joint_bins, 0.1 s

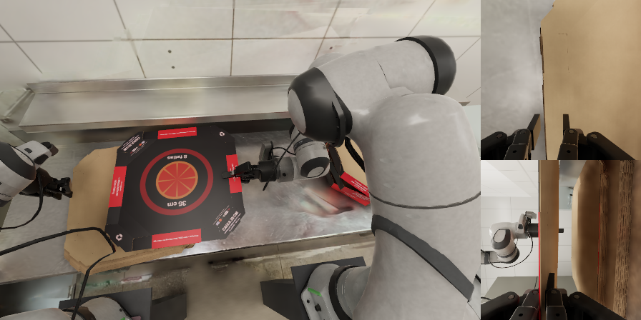R joints 20 51 -19 -131 98 77 -89, 381 -51 138, 0 100 -4, -2 -4 -100, 3. L joints 12 21 9 -148 -27 167 41, 383 485 98, 1 -5 -100, 8 -100 5, 30. Camera 71 -8 833, 46 -12 -88, -13 -99 7

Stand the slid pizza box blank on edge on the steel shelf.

128 128 128 127 129 129 128 0 128 128 128 128 128 128 129 86
